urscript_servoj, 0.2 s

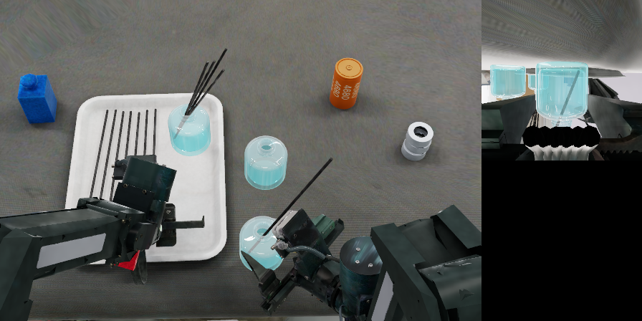R joints 16 132 40 78 -31 -11, 406 -39 48, 64 73 -26, -76 65 -3, 68. L joints -23 120 66 -6 -13 -19, 442 132 26, 50 2 -86, -5 100 0, 13. Camera -3 -9 879, 55 1 -83, 1 -100 0
servoj([0.2714, 2.3089, 0.6978, 1.3585, -0.5333, -0.1912]) # right
rq_move(58) # right
servoj([-0.4002, 2.0989, 1.1499, -0.1019, -0.2243, -0.3280]) # left
rq_move(217) # left

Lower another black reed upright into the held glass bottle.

servoj([0.2738, 2.3160, 0.6946, 1.3422, -0.5237, -0.1901]) # right
rq_move(96) # right
servoj([-0.3973, 2.1404, 1.1396, -0.0558, -0.2216, -0.3254]) # left
